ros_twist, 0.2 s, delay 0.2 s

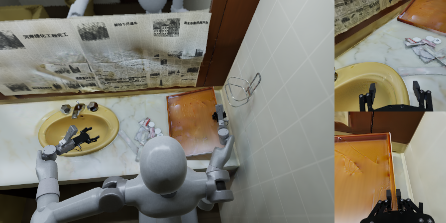R 505 -375 117, 88 -12 -45, 1 -96 27, 10. L 380 423 166, 59 -68 -43, -76 -65 0, 71. Camera -104 1 1320, 46 -3 -89, -6 -100 0

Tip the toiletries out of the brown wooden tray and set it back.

right_twist: {linear: {x: 0.017, y: -0.021, z: -0.077}, angular: {x: 0.18, y: 0.00, z: 0.01}}
right_gripper: {position: 0.000}
left_twist: {linear: {x: 0.001, y: 0.000, z: 0.001}, angular: {x: 0.00, y: 0.00, z: 0.00}}
left_gripper: {position: 0.071}
